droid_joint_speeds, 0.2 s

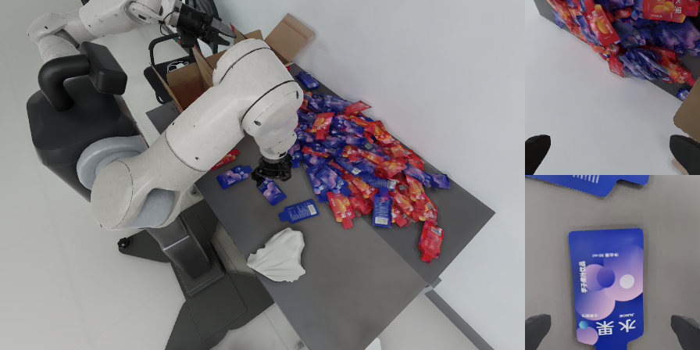R joints -140 78 108 -110 -93 -21 -22, 355 -139 69, 0 1 -100, -100 6 0, 81. L joints 129 -5 -147 -123 27 -31 -35, 452 226 374, 73 -48 -49, 6 76 -65, 82. Camera 48 -517 837, 32 45 -83, 81 -59 0

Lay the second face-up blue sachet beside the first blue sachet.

[0.01, 0.02, -0.06, 0.03, -0.21, 0.14, -0.10, 0.01, 0.00, 0.00, 0.00, 0.00, 0.00, 0.00, 0.00, 0.00]
